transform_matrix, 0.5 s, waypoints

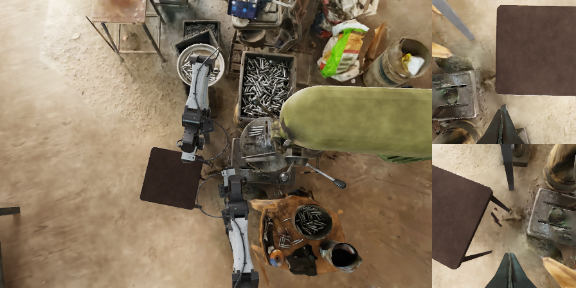R 20 -69 467, -6 53 -85, 100 -3 -9, 0. L -97 96 483, -17 -40 -90, -91 41 -1, 0. Camera -40 -110 1666, 5 18 -98, 96 -26 0
right matrix: 0.070 0.996 -0.064 0.020 0.849 -0.026 0.527 -0.069 0.523 -0.091 -0.847 0.467; gripper: 0.000
left matrix: -0.371 -0.912 -0.174 -0.097 -0.820 0.410 -0.399 0.096 0.436 -0.005 -0.900 0.483; gripper: 0.000

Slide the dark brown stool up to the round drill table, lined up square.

right matrix: -0.195 0.976 -0.097 -0.040 0.903 0.217 0.371 -0.103 0.383 -0.016 -0.923 0.397
left matrix: -0.586 -0.766 -0.264 -0.162 -0.697 0.643 -0.317 0.108 0.413 -0.002 -0.911 0.457
